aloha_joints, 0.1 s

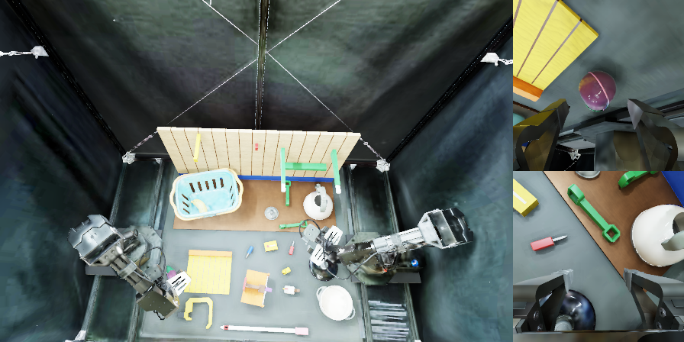R joints 12 -22 58 -39 52 72, 56 -242 78, 46 23 -86, 76 -60 25, 64. L joints -43 4 38 -170 -79 0, -107 301 49, 46 24 -85, -64 75 -13, 63. Camera -216 12 1228, 44 -1 -90, 2 -100 2
[-0.752, 0.064, 0.669, -2.971, -1.371, -0.004, 0.99, 0.209, -0.376, 1.017, -0.683, 0.905, 1.254, 1.00]

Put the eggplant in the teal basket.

[-0.728, 0.091, 0.756, -2.954, -1.253, -0.017, 1.00, 0.209, -0.376, 1.017, -0.683, 0.905, 1.254, 1.00]
